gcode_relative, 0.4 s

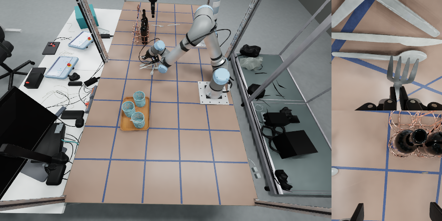R 556 -245 325, 3 -4 -100, 7 -100 4, 88. L 633 29 66, 51 -39 -77, 74 65 16, 10. Camera 449 1137 1026, -3 -49 -87, -100 -1 4

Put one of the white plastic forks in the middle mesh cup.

T2 G91 G1 X58.3 Y96.4 Z12.0 A12.9 B0.5 C-5.0 S0.1
